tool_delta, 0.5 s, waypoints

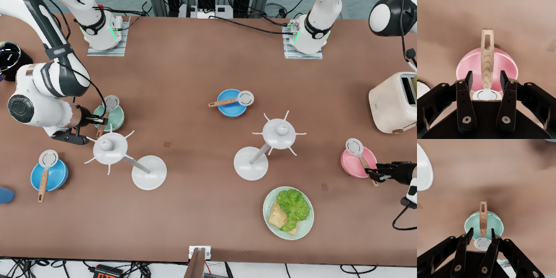R -448 826 364, 7 94 32, -98 0 21, 50. L 640 832 163, -12 94 32, -94 0 -35, 50. Camera 931, 0 95 32, 100 0 0

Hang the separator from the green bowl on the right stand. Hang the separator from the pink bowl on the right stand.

R500499537500500500499 L499502537500500501501
